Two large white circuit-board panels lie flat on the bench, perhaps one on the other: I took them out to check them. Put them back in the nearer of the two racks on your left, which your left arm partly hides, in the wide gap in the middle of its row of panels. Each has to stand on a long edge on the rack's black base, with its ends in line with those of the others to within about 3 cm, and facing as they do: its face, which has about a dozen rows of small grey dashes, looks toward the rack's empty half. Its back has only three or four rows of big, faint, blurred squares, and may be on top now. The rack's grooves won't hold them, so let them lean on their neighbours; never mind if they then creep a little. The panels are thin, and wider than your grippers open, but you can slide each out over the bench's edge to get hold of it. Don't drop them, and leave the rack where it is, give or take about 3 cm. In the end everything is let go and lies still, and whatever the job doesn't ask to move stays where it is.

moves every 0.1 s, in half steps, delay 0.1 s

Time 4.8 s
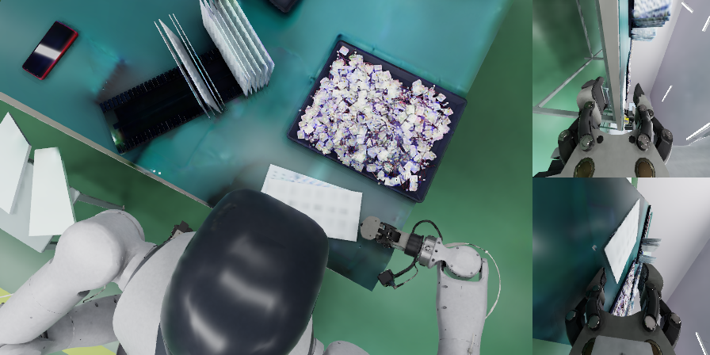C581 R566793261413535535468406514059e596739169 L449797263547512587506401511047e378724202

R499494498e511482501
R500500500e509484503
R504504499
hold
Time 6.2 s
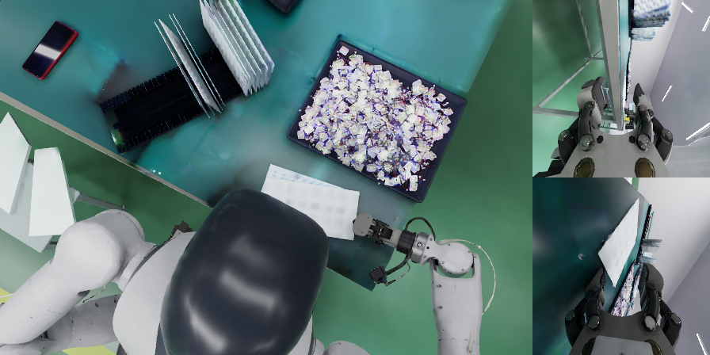C581 R558792264414536536467407514060e597737170 L449797263547512587506401511047e378724202

R447500513e502500508
R451500512
R456500512
R459500511
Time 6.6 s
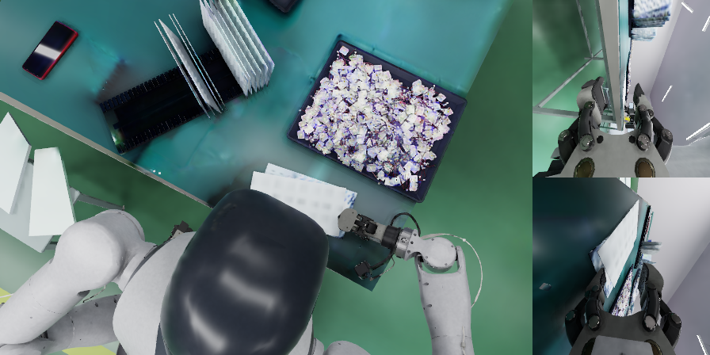C581 R550792266414535536467407514060e597738170 L449797263547512587506401510047e378724202

R467500509
R480500504
R492500501
R496502499
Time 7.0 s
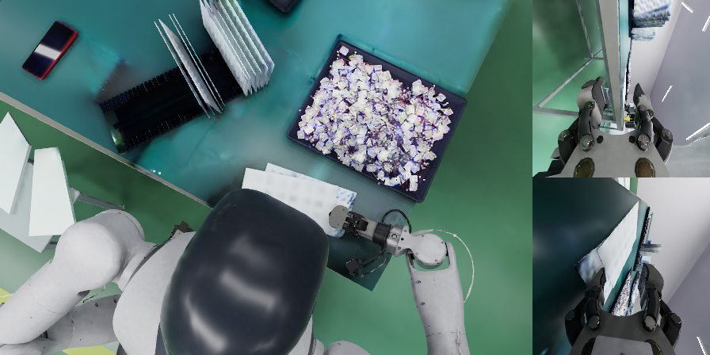C581 R546792268413535535468406514060e596739171 L449797263547512587506401510047e378724202

R496502499
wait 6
R492500502
R485500505
R475502508
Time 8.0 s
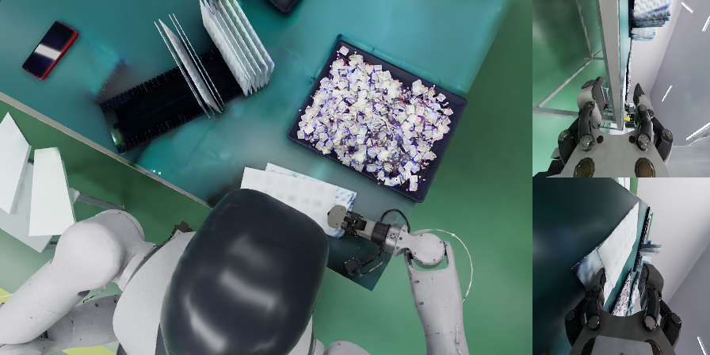C581 R544792269413535535467406514060e596740172 L449797263547512587506401510047e378724202

R468502510
R456502512
R448502515
R444502516
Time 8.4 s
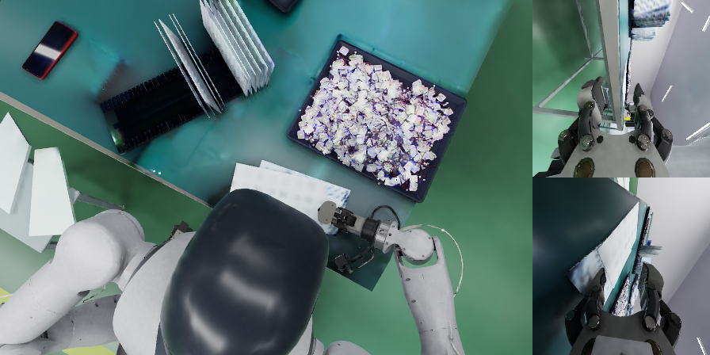C581 R537792271414535536467406514059e595742173 L449797263547512587506401510047e378724202

R442502517
R442502517
R444502516
R444502516
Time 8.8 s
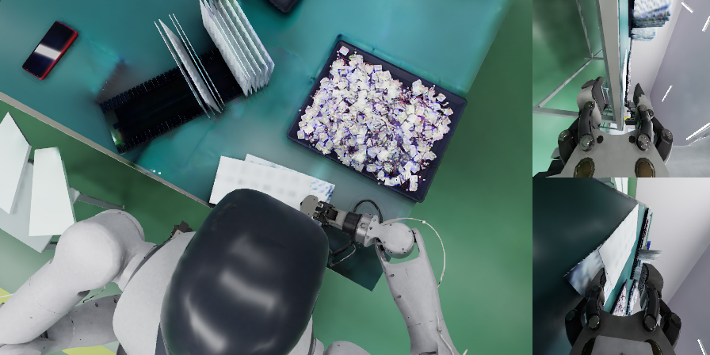C581 R525792275413535536468406514059e592746177 L449797263547512587506401510047e378724202

R445500518
R445500518
R445502518
R445502518
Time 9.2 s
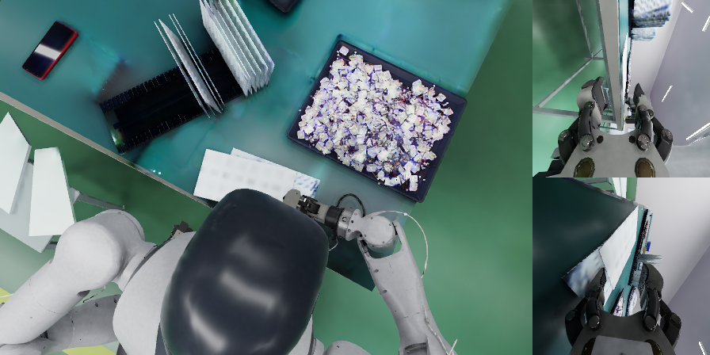C581 R513792279413535536468406514059e589751182 L449797263547512587506401510047e378724202

R445502518
R449500517
R450502514
R460502513
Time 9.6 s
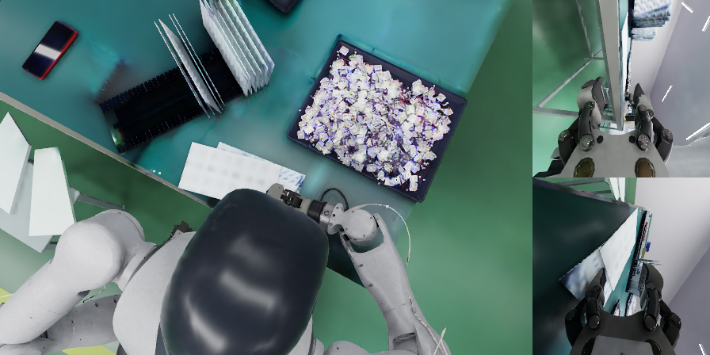C581 R503792283413535536468406514059e585755186 L449797263547512587506401510047e378724202

R470502510
R493490504
R508478499
R516468499
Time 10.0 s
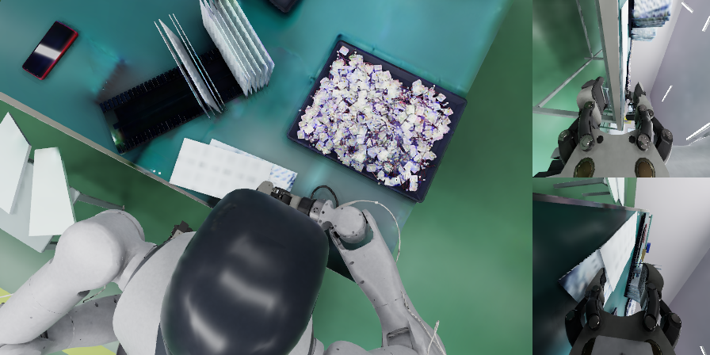C581 R499791283413535535468406514060e584756188 L449797263547512587506401510047e378724202

R520466498
R516478499
R509492501
R505498503
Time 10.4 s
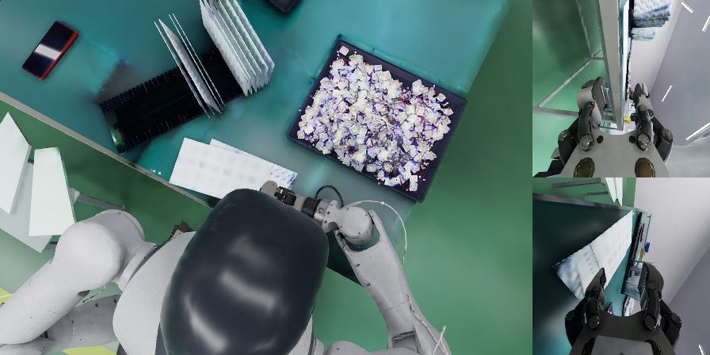C581 R501786283413535535468406514060e585755188 L449797263547512587506401510047e378724202

R504498501
R504498501
R504498501
R503498501
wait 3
R485500530498500494500
R469502560496500489500
R450498586498500486500
R443500596494500483500
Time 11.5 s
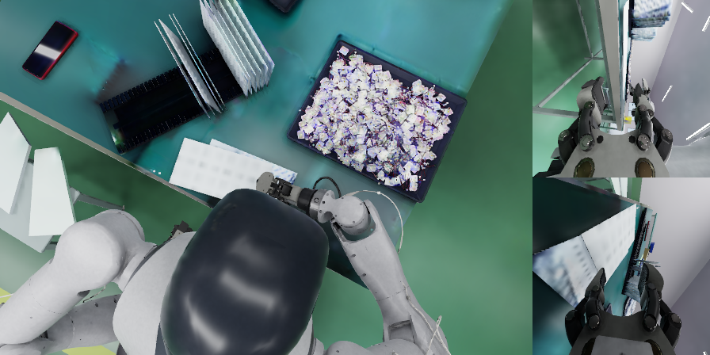C581 R498788293417543534461410518060e582756198 L449797263547512587506401510047e378724202

R438498600494500483500
R438496602496500482500
R441498597496500482500e450466619
R442498594495500485500e446454614
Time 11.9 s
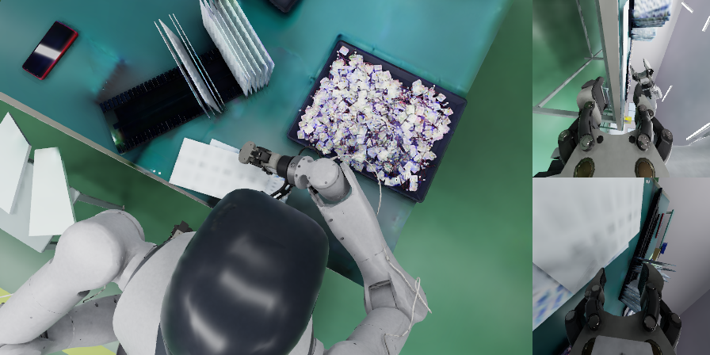C581 R488788310422554533451416522060e574755217 L449797263547512587506401510047e378724202

R461514563496498489500
R477524533500498494500
R490530509
R494522502
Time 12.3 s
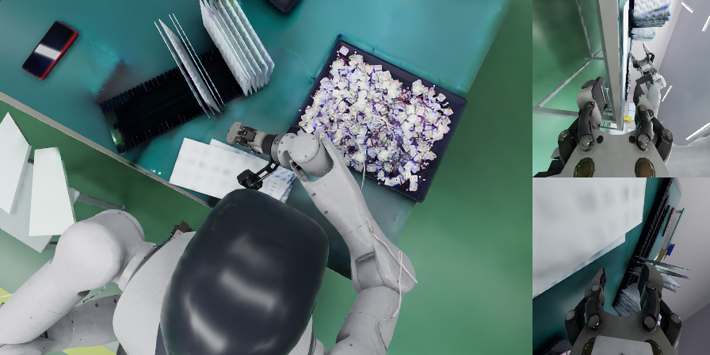C581 R482792321426559531445420523060e566750231 L449797263547512587506401510047e378724202

R497518499
R497520499
R497514499
R496508499e503494503
